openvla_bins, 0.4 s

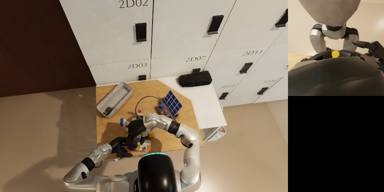R -26 234 921, 16 92 36, -97 22 -11, 12, tips -28 74 128, -26 92 123, -56 43 54. L -55 273 949, 93 32 -19, 33 -48 81, 48, tips 9 55 131, 6 110 134, 43 42 58. Camera 1115, 0 -47 -88

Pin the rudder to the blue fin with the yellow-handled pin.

128 131 133 128 128 128 0 128 128 128 128 128 128 128 128 128 128 128 128 128 128 128 146 128 128 128 128 128 128 128 128 128
